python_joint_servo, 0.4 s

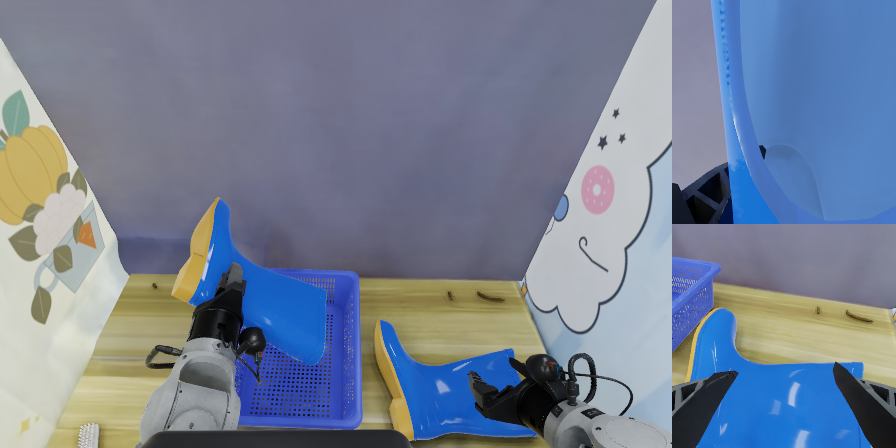R joints -119 -79 125 -134 -5 49 50, 360 -308 165, 78 19 -59, 24 -97 1, 82. L joints 102 -71 -69 -126 114 15 -33, 483 144 263, 100 2 -4, -5 49 -87, 42. Camera 25 -23 785, 75 -2 -67, 0 -100 3
right.servo_j([-2.069, -1.384, 2.177, -2.337, -0.084, 0.859, 0.881])
right.gripper.move(0.082)
left.servo_j([1.779, -1.239, -1.196, -2.206, 1.996, 0.264, -0.584])
left.gripper.move(0.042)

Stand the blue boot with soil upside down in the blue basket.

left.servo_j([1.646, -1.168, -1.033, -2.208, 2.352, 0.100, -0.800])
left.gripper.move(0.000)
